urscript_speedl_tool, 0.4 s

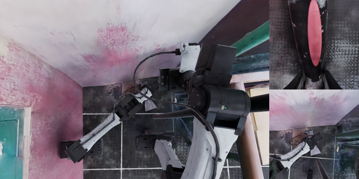R 157 464 131, -5 88 47, 100 1 9, 98. L 129 1116 138, 7 100 3, 95 -8 29, 25. Camera 1132, 3 99 16, 100 -3 0

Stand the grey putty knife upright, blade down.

speedl(in_tool([0.000, 0.000, 0.000, 0.00, 0.00, 0.00]), a=5) # right
rq_move(0) # right
speedl(in_tool([0.023, -0.019, -0.139, 0.01, 0.46, 0.07]), a=5) # left
rq_move(255) # left
